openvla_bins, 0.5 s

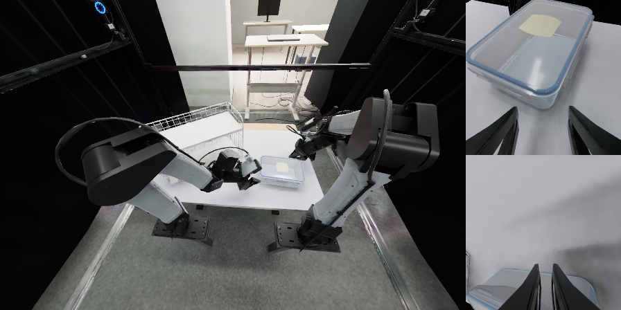R 302 8 662, -39 40 83, 78 62 7, 14. L 101 96 582, 84 12 54, 29 73 -62, 50. Camera 570, -3 -63 -77

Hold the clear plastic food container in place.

156 126 87 144 87 132 37 128 128 128 128 128 128 130
